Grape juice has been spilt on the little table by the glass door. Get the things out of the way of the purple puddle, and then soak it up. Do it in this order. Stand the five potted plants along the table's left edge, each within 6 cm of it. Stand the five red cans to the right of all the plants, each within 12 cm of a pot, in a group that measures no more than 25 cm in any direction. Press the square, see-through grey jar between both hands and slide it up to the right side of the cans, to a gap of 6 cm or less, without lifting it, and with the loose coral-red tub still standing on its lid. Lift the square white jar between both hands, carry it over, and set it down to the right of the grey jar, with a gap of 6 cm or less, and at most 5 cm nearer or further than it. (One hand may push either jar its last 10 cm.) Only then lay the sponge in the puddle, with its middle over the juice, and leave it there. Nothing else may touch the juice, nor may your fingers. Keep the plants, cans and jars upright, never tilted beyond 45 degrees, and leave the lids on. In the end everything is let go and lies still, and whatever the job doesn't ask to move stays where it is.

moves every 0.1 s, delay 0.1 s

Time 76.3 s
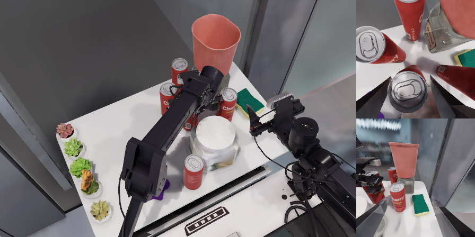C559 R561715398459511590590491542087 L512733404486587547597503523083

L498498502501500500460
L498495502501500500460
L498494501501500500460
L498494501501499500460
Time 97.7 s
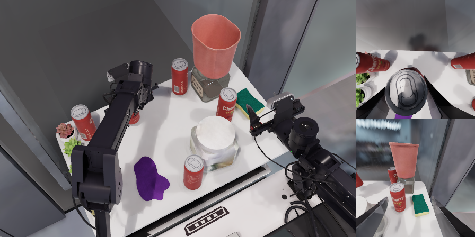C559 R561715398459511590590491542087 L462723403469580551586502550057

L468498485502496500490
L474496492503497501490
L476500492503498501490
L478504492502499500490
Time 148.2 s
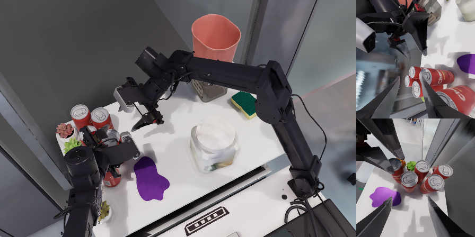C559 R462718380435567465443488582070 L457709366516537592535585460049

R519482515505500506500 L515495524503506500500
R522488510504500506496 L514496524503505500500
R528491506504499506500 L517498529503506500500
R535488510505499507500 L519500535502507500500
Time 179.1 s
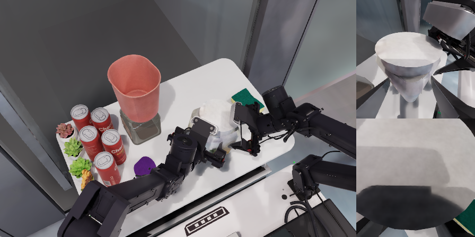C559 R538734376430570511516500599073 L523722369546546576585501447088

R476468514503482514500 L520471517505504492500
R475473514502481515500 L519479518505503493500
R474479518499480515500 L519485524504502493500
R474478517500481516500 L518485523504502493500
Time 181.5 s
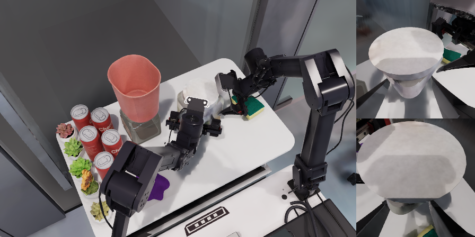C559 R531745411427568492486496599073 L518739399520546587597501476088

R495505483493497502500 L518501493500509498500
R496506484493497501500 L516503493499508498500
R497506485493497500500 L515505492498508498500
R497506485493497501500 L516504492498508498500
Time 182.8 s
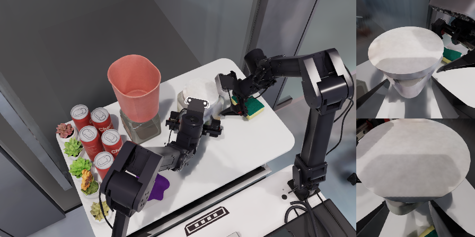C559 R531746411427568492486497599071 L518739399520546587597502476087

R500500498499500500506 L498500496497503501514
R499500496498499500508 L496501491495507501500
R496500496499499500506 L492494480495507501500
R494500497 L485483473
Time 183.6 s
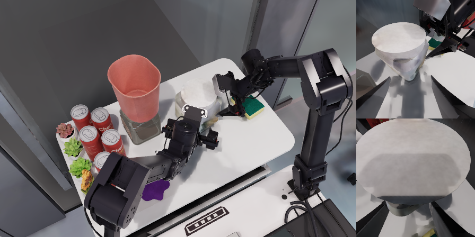C559 R529746410428568491486497599074 L515735386529551581594501466087

R485500499 L488487492502496501500
R481500499 L491496499501496501500
R485500499 L491499501500496501500
R489501500 L491497502501496501500
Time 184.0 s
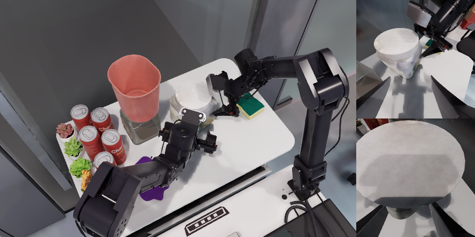C559 R524745410427568490484497599074 L514731382529550582594501466087

R489501501500500501500 L492497502501496501500
R491501501 L492497503501496501500
R492501501 L492497503501496501500
R493501502 L492496503501497501500
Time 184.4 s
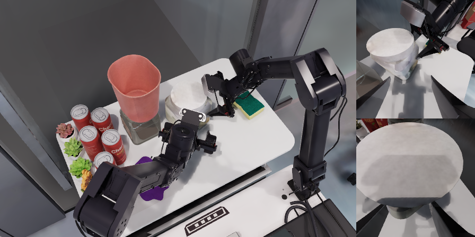C559 R520745410427567490484497599074 L514732382529551581594501466087

R498501502499500500514 L492496503502497501500
R503500503499501499514 L492496503502496501500
R508501503499501499508 L492495503502496500500
R510501503 L492495503502496500500
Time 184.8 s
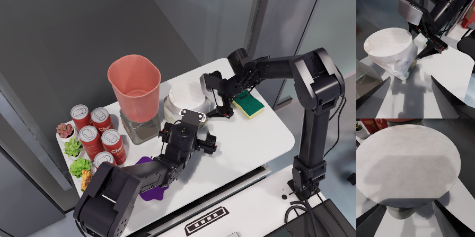C559 R519745410426567490484498599087 L514732382528551581594501466087

R510500503500501498500 L493495503502497500500
R507500502 L493495503502497500500
R504500502 L492495504502496500500
R503501502 L492495504502496501500
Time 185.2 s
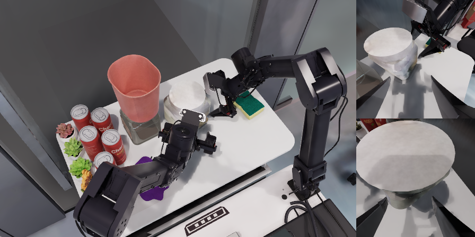C559 R522744411427567490485499599087 L514732382528551581594501466087

R502501502 L492495504502496501500
R502501502 L492495503502497500500
R502501502 L493495503502497500500
R502501502 L492495503502497500500
R502502501 L492495504502496501500
R502502501 L492495504502496501500
R502502501 L492495504502496501500
R502502501 L493495503502497500500
R503502502 L493495503502497500500
R503502502 L493494504502497500500
R502502501 L492495504502496501500
R502502501 L492495504502496501500
R502502501 L493495503502497501500
R502502501 L493495503502497500500
R502502501 L493495503502497500500
R502502501 L493494504502496500500
R502502501 L492495504502496501500
R502502501 L493495503502497501500
L493495503502497500500
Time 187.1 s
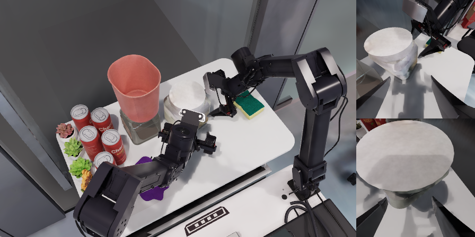C559 R522744411427568490485498599087 L514732382528551581594501467087

L493495503502497500500
L493494504502496500500
L492494504502496501500
L493495504502497501500
R509500502499506499500 L488489499499495501500
R517500505498513498500 L483482496496493501500
R522499507498519497500 L476474492494490502500
R522497509499521497500 L471471490492489502500
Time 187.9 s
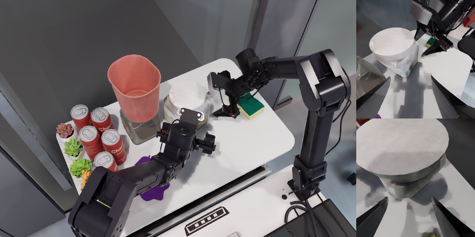C559 R527745412428570496495500600087 L512728380526554580595500469087

R520498509499519497500 L466472488490488503500
R517498508499517498500 L465473488490488503500
R515499507499515498500 L467476489490489504500
R515498507499514498500 L467476490491490504500
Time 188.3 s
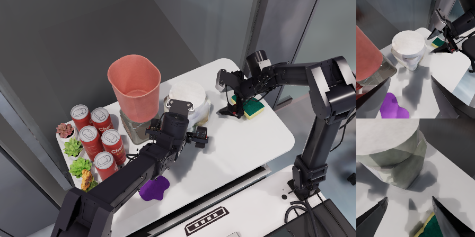C559 R534745414432573511517501599087 L503717376518564575598499478087

R516498507499515498500 L465474490492491503500
R516499506499515499500 L464473490492491503500
R515499506499515499500 L465472491493492503500
R515499507499515498500 L465474492493492503500
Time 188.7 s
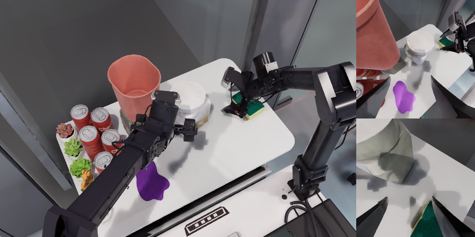C559 R541745416437575521534502594087 L494707374510572569599499486087

R515499507500514498500 L465474492494493503500
R517501507500515498500 L465474493494493502500
R518501507499516498500 L467475494495494502500
R516500508499515498500 L470478495496495503500
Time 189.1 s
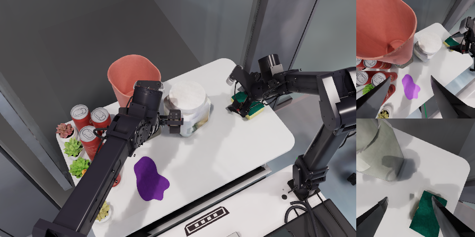C559 R547746418445578530550502586087 L483697372506577563600499493087

R517501508500515498500 L475483495497496503500
R517502507500515498500 L479488496498497503500
R516502507500514499500 L482492498498497503500
R513501507500512499500 L484493499499498503500
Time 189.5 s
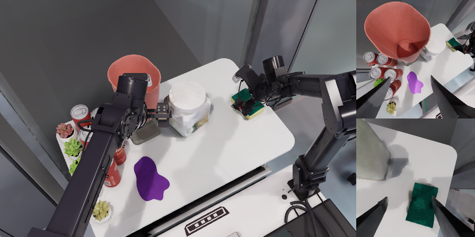C559 R553747420453580538565502576087 L477691371503579561600499496087

R511501506500510499500 L486493499499498502500
R509501505501509499500 L487494499499498502500
R508501504501508499500 L488494500500497502500
R506499504501506500500 L489497500500497503500
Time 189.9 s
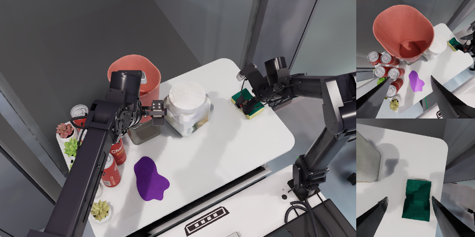C559 R558748421460581542573501568087 L474689371503580560600499496087

R506499505501506500500 L491498500500498503500
R507500505501506500500 L492499500500498503500
R505500504501505499500 L492499500500498502500
R503500503501503500500 L492499501501498502500
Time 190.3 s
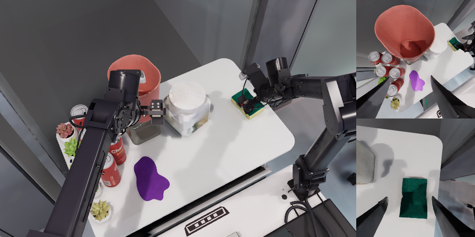C559 R560748422463582544577501564087 L474688371503581559600499496087

R501499502 L492498501501498502500
R500499502 L493498501501498502500
R500499502 L493498501501497502500
R500498502 L493498501501497502500
R499498502 L493498501501498502500
R499498502 L493498501501498502500
R499499502 L493499501501498502500
R499499502 L493498501501497502500
R500498502 L493498501501497502500
R500498502 L493498501501498502500
R500499502 L493498501501498502500
R499499502 L493499501501498502500
R499498502 L493498501501497502500
R499499502 L493498501501497502500
R500499502 L493498501501498502500
R500499502 L493498501501498502500
R499499502 L493498501501498502500
R499499502 L493498501501497502500
R499499502 L493498501501497502500
R500499502 L493498501501498502500
R500499502 L493498501501498502500
R499498502 L493498501501498502500
R499498502 L493498501501497502500
R499499502 L493499501501497502500
R499507503 L493498501501498502500
R499514505 L493498501501498502500
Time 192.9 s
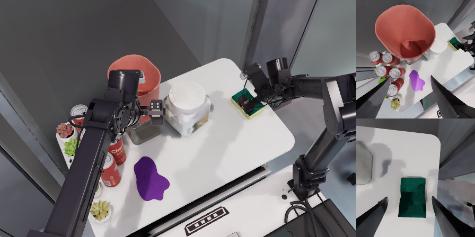C559 R561749422464582545578501562087 L473689371503581559600499496087

R499519505501502500500 L493498501501498502500
R498517506 L493498501501497502500
R498514507 L493498501501497502500
R499509506 L493499501501498502500
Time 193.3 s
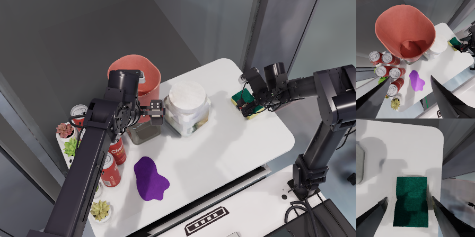C559 R560756423465582544579501562087 L473689371503581559600499496087

R499507505 L493498501501498502500
R499507504 L493498501501498502500
R499507503 L493498501501497502500
R499506503 L493498501501497502500
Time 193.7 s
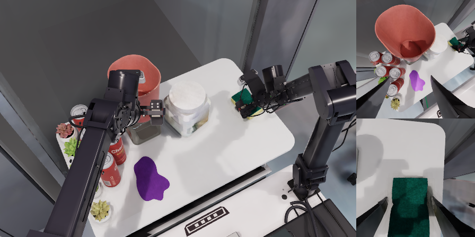C559 R560759424465582545579500561087 L473689371503581559600499496087

R499506503 L493498501501498502500
R499506503 L493499501501498502500
R499504503501502500460 L493498501501498502500
R500501502501502500460 L493498501501497502500
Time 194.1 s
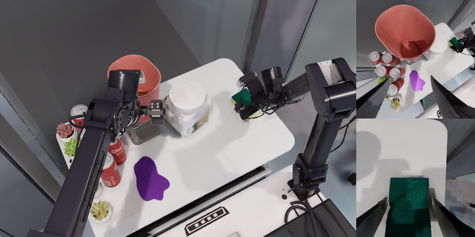C559 R560761425465582545579500561081 L473689371503581559600499496087

R500499502501501501460 L493498501501497502500
R500499502501501501460 L493498501501497502500
R499499502501500501460 L493498501501498502500
R499498501501500501460 L493499501501498502500
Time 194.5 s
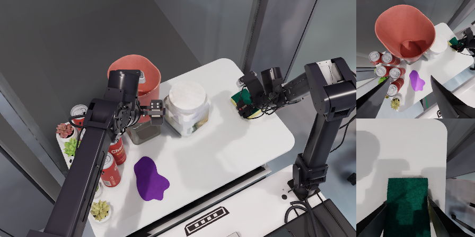C559 R560761425465582545579500561069 L473689371503581559600499496087

R499499501 L493499501501498502500
R499499501 L493498501501497502500
R499499502 L493498501501497502500
R499499502 L493498501501498502500
R499498502 L493498501501498502500
R499498502 L493498501501498502500
R499499502 L493498501501497502500
R499499501 L493498501501497502500
R499498502 L493498501501498502500
R499499502 L493498501501498502500
R499499502 L493498501501498502500
R499498502 L493498501501497502500
R499498502 L493498501501497502500
R499499502 L493498501501497502500
R499499502 L493498501501498502500
R499498502 L493499501501498502500
R499498502 L493498501501498502500
R499499501 L493498501501497502500
R499499502 L493498501501497502500
R499498502 L493498501501498502500
R499498502 L493499501501498502500
R499499502 L493498501501498502500
R499499502 L493498501501497502500
R496493495501498500490 L493498501501497502500
R494488488501495500490 L493498501501498502500
R489484478501493501490 L493498501501498502500
R484484471500492501490 L493498501501498502500
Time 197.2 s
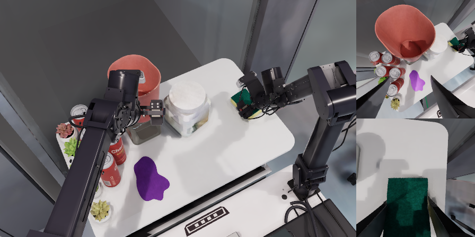C559 R559758422464582545578500563068 L473689371503581559600499496087

R488490479500495501490 L493498501501497502500
R487494479500497500490 L493498501501497502500
R484495473500498500490 L493498501501497502500
R479492468500497500490 L493498501501498502500
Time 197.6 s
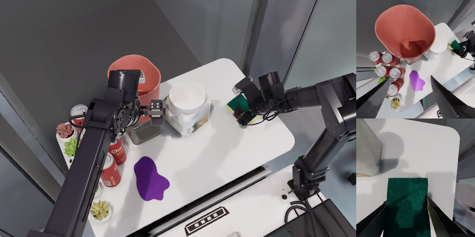C559 R553755412460582542572500569068 L473689371503581559600499496087

R488495482 L493498501501498502500
R488498482 L493498501501498502500
R484499476 L493499501501497502500
R478498469500500501490 L492498501501497502500
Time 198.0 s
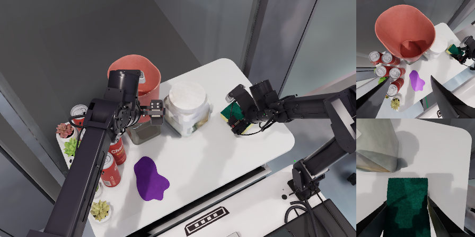C559 R547753403459582541570500571068 L473689371503581559600499496087

R487498482 L494498501501498502500
R487499483 L494499501
R482499478 L494499500
R477499471 L494498501
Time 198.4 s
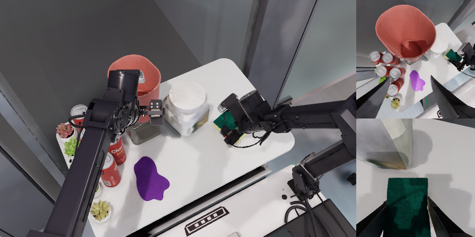C559 R540752394458582540569500573068 L473689371503581559600499496087

R486499483 L494498501
R485499485501503500490 L495499500
R480498481 L495499501
R473498476 L495498501
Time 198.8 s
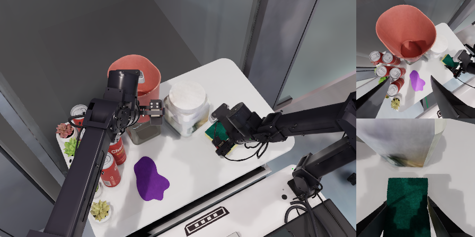C559 R533752385459582539568499573068 L473689371503581559600499496087

R483498486501503501490 L495498501
R482498487501503501490 L495498500
R476498484501503501490 L495498500
R469498479 L495498501
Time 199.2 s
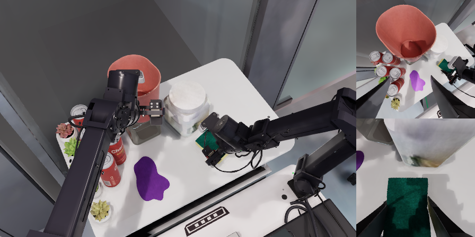C559 R525752377459582539568499574068 L473689371503581559600499496087

R480498488501503501490 L495499501
R481498490501503501490 L495499500
R475498487502503501490 L495498501
R468498481 L495498501
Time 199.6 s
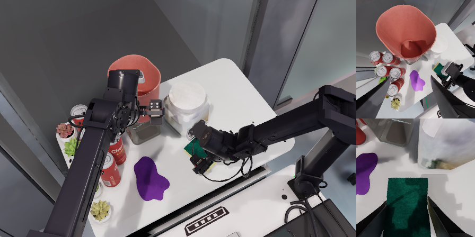C559 R515752371459582539568499573068 L473689371503581559600499496087

R479498489501503501490 L495498501
R479498491501503500490 L495498500
R474499489 L495498500
R466499483 L496499500
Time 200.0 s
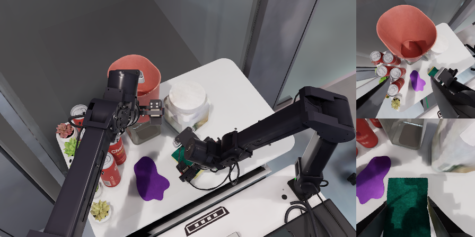C559 R505752365459582539568499573068 L473689371502581559600500497087

R479499490 L496499500
R479500491502502501490 L496499500
R474501489502502501490 L496499500
R467501484 L496499500
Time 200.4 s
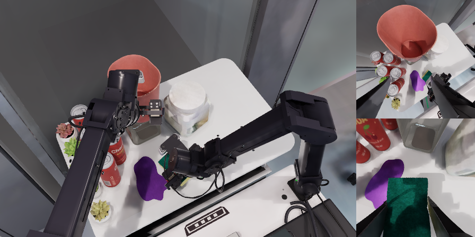C559 R495752359459582539568499573068 L473689371502581559600500497087

R478500491 L496499500
R482503493502502500490 L497499500
R482505494502503500490
R481505492
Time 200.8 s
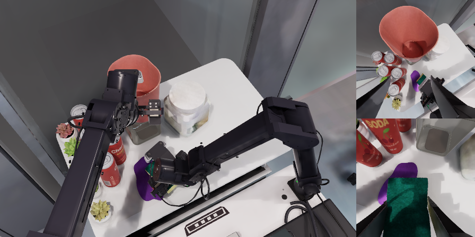C559 R486754354459582539568499573068 L472688371501580560600501498087

R484503494
R490501498
R493502499
R493504499
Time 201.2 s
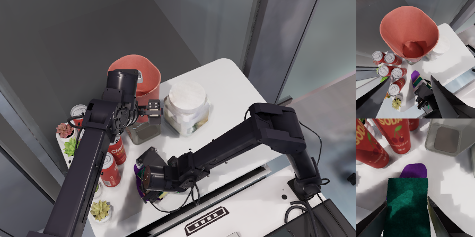C559 R481756352459582539568499573068 L472688371501580560600501498087

R493504498
R493503499
R494501501
R495502501
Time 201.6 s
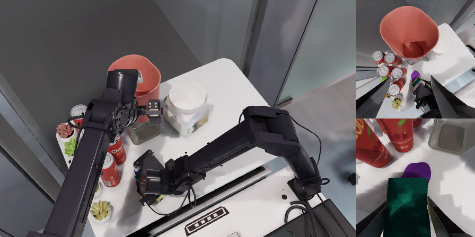C559 R479758351460583540568498573068 L472688371501580560600501498087

R495503501
R494502501502501502490
R496499501502501502490
R496497501502501502490
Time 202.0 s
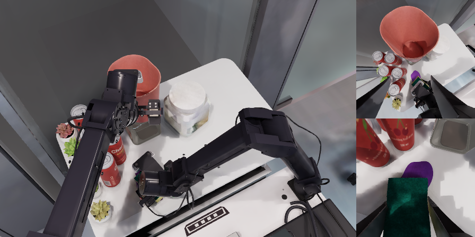C559 R478760350460583540568498573068 L472688371501580560600501498087

R497497502502501502521
R497497502502501502521
R498497502502501502517
R498497502
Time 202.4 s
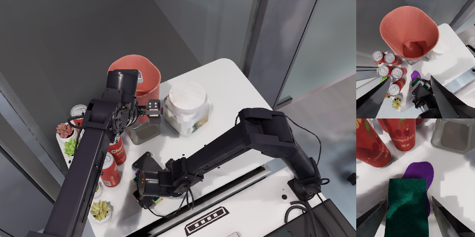C559 R478760350460583540568498573086 L472688371501580560600501498087

R498498502
R498498502
R498498502
R499498503
R499498503
R499498501
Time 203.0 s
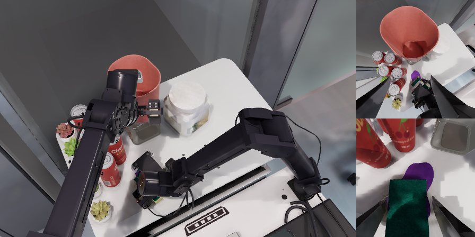C559 R478759350459582540568498573087 L472688371501580560600501498087

R499498501
R499498501
hold
R499499501
R499498502
R499499501
hold
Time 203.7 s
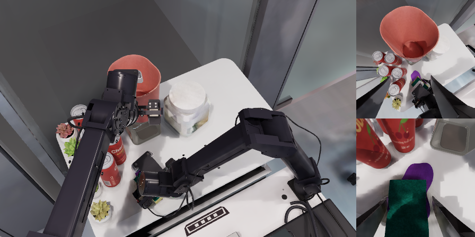C559 R478759350459582541569498573087 L472688371501580560600501498087

R500489501
R501480500
R503466500
R505458500
R521456504
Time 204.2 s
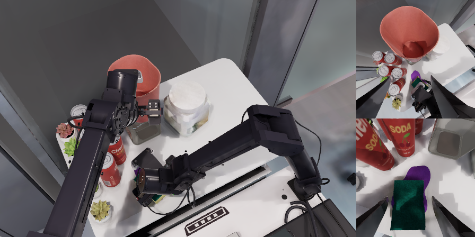C559 R478752350459582541568498573087 L472688371501580560600501498087

R536457508
R541467510
R538477510
R536482509
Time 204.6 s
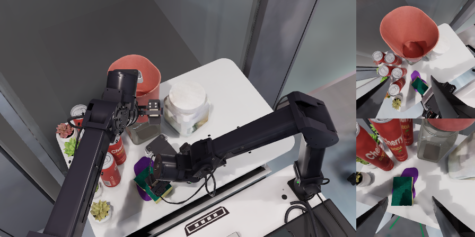C559 R490736352458581541569499572087 L472688371501580560600501498087

R524488506
R520489505
R521491505
R522490505
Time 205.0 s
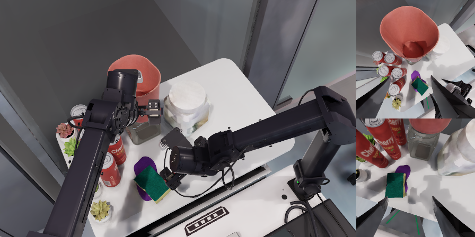C559 R499731354458581541569499572087 L472688371501580560600501498087

R518492504
R513496503
R510497502
R509497502
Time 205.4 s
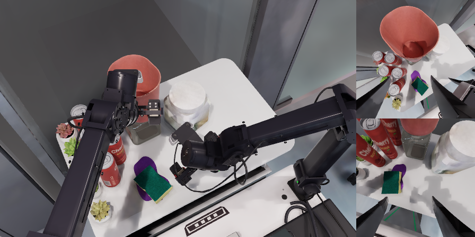C559 R505728356458581542569498572087 L472688371501580560600501498087

R509497502
R508497502
R507498501
R507499501
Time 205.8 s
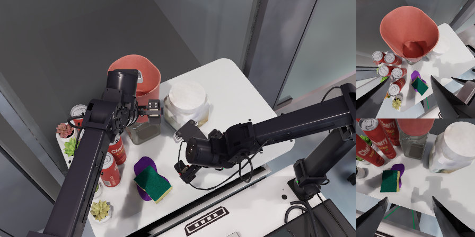C559 R508726357458581542569498572087 L472688371500580560600501498087

R507499502
R505499501
R503500500
R502501500
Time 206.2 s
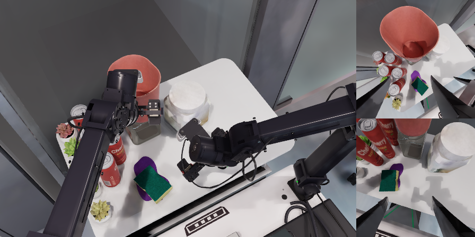C559 R509726357458581542569498572087 L472688371501580560600501498087

hold
hold
hold
hold
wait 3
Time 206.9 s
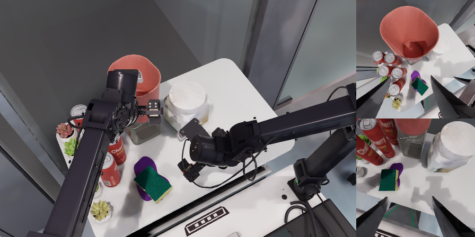C559 R510726357459581541569498572087 L472688371500580560600501498087

hold
hold
hold
hold
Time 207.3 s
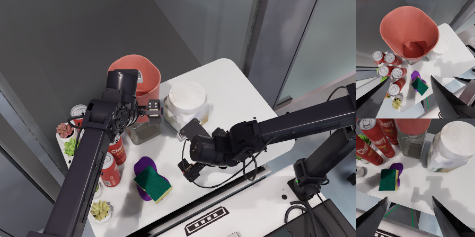C559 R510726357459581541569498572087 L472688371500580560600501498087

hold
hold
hold
hold
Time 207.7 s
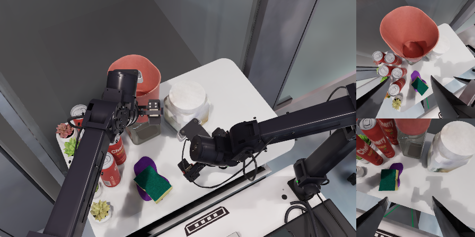C559 R510726357459581541569498572087 L472688371500580560600501498087

done
